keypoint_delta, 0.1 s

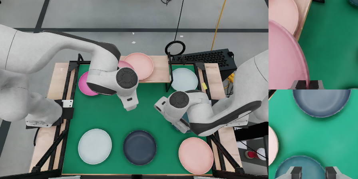R 187 836 191, 6 100 -4, -70 7 71, 30. L -54 710 304, -11 96 25, 35 28 -90, 5. Camera 1007, 0 92 40, 100 0 0

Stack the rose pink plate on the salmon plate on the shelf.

R514520475504497495506501484 L525505531504497512512499505
